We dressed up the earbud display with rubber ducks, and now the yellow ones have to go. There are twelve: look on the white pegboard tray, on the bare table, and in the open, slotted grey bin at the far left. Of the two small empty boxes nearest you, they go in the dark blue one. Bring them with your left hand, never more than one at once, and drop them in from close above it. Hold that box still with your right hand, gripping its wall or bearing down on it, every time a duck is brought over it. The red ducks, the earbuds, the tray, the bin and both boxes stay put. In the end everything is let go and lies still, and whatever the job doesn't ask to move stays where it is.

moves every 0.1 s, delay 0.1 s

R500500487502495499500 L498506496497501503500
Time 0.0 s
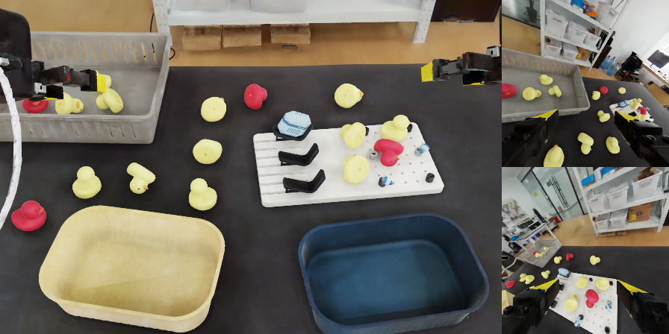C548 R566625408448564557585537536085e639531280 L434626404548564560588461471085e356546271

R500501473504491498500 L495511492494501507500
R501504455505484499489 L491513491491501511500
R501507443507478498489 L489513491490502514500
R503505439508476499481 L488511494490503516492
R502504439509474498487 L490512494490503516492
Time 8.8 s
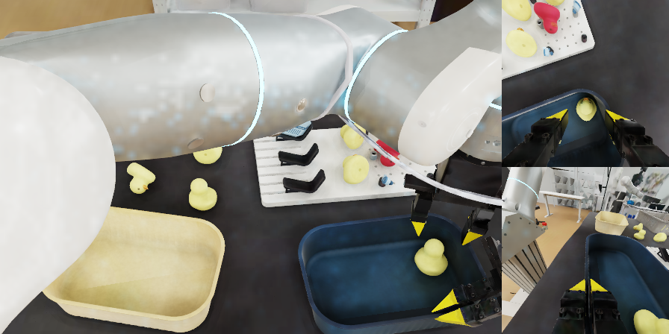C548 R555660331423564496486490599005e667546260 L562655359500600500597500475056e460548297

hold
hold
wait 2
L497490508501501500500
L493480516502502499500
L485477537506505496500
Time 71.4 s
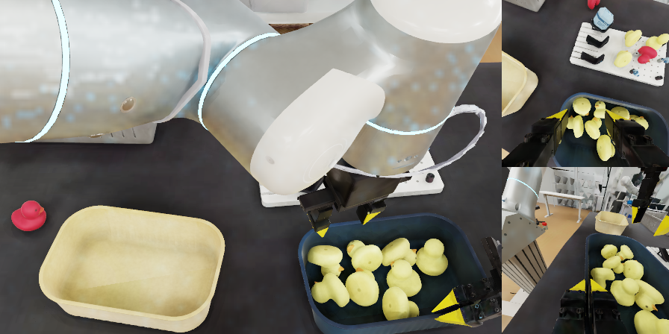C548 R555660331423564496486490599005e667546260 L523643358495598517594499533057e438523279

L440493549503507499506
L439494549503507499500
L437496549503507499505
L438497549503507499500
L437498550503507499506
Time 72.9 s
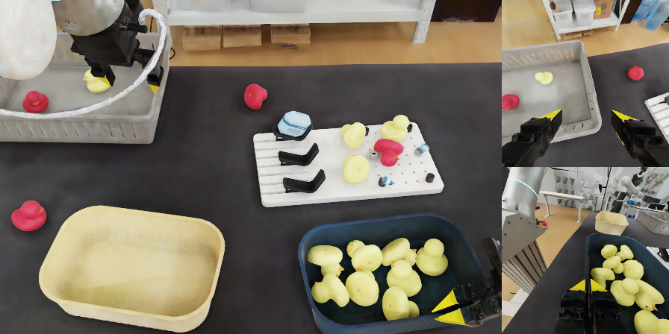C548 R555660331423564496486490599005e667546260 L444641427509594534597500475074e393542297

L443515549502506499500
L447520547501506499500
L451523547502504499500
L466526535
L479528524500500499500
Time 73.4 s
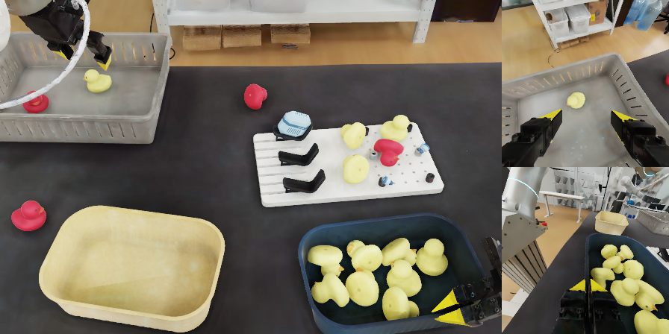C548 R555660331423564496486490599005e667546260 L420647449513592537593501464074e387559306

L493519511
L499509504
L501502501
hold
hold
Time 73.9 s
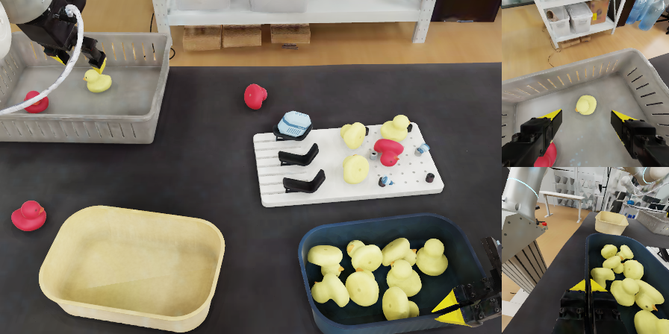C548 R555660331423564496486490599005e667546260 L416652454514592537593501463074e387567311

hold
L503515506
L505529512
L507537513
L507538511
L505528510
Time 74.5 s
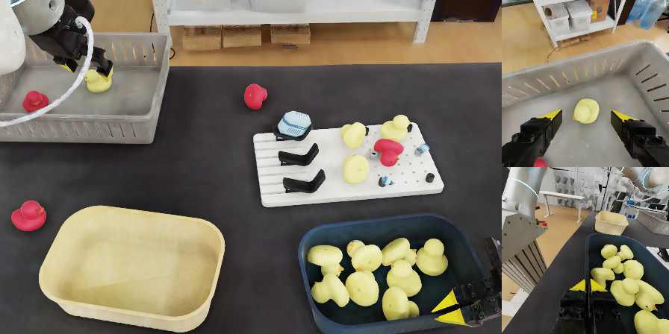C548 R555660331423564496486490599005e667546260 L418661458514592537593500463074e390573314

L504520507
L502510504500500500460
L501503502500500500460
L500499502501500500460
L499499501501500500460
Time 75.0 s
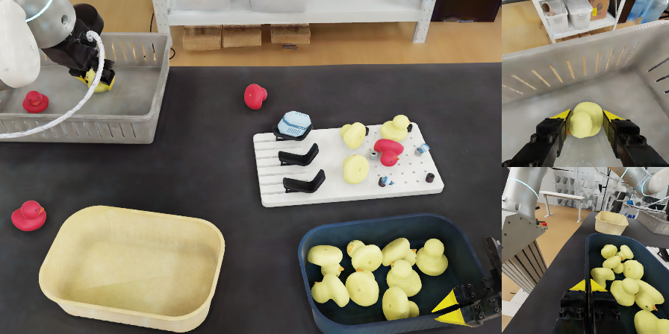C548 R555660331423564496486490599005e667546260 L419668460514592537593500463046e392580317

L500500500500500500460
L499500500500500500460
L498487500
L499476500
L498459499
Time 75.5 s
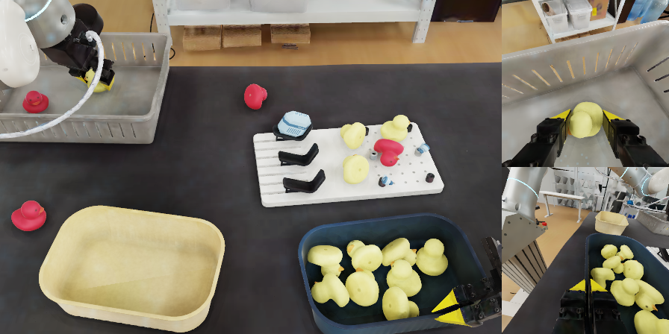C548 R555660331423564496486490599005e667546260 L419667459515592536593500463046e392578316

L498448498
L497448496
L496452495
L497471496
L498487499
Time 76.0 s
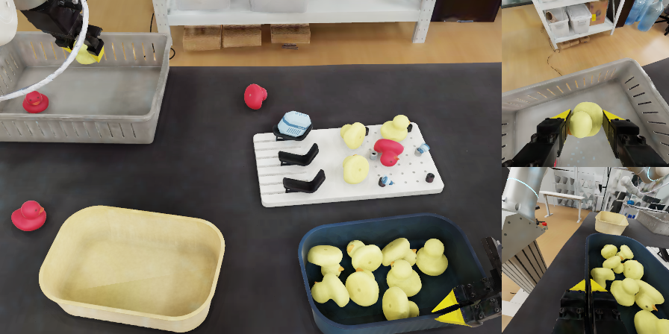C548 R555660331423564496486490599005e667546260 L418648458515592537593500463046e391568312

L499498499
hold
hold
hold
hold
hold
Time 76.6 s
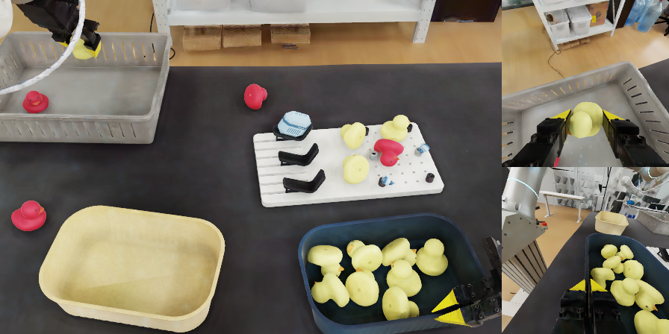C548 R555660331423564496486490599005e667546260 L418646457515592537593500463046e390566311

hold
L507491492
L514484483499500501490
L529480469499502501490
L539480458
L546485449498503501490
L547488446497503501490
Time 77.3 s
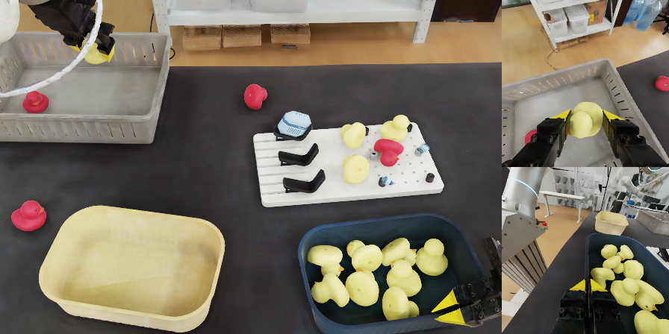C548 R555660331423564496486490599005e667546260 L429641444513593535593501463046e389555305

L548489447498503501490
L548491446498504501490
L548493445498504502490
L549494446498503502490
L550494446497504501490
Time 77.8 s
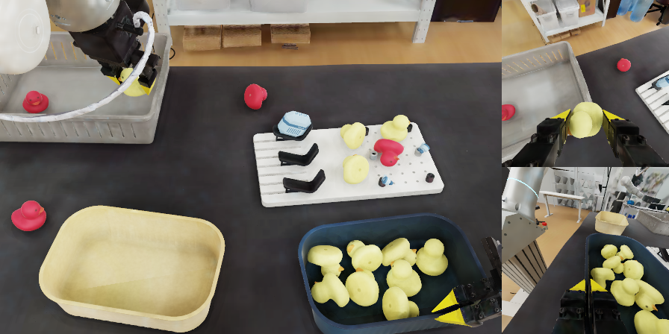C548 R555660331423564496486490599005e667546260 L451639419512594531592501461046e391540294

L550495446497504501490
L548497447498503501490
L548498446498504502490
L549499446497504502490
L549500446497504502490
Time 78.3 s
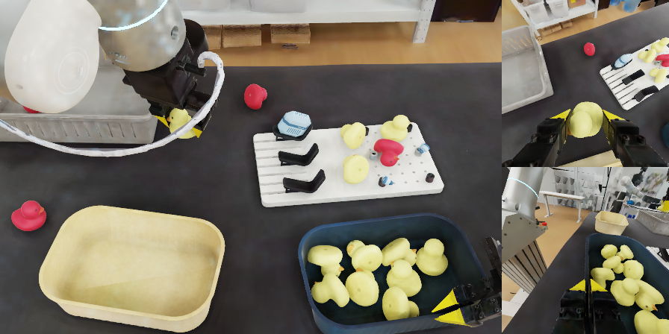C548 R555660331423564496486490599005e667546260 L473638394511596525591501458046e396531287

L549501446498504501490
L550503445498504501490
L551505444497505502490
L553506444497505502490
L553508444498504502490
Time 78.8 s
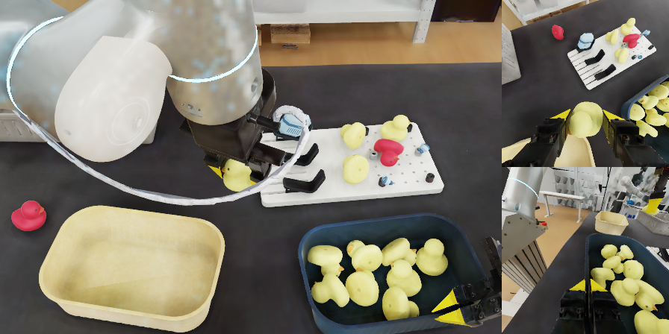C548 R555660331423564496486490599005e667546260 L495640369509597520590501456046e404525282

L552510443498505502490
L551513443498505501490
L551516445498504501490
L544522450497504502490
L540526455498504501490
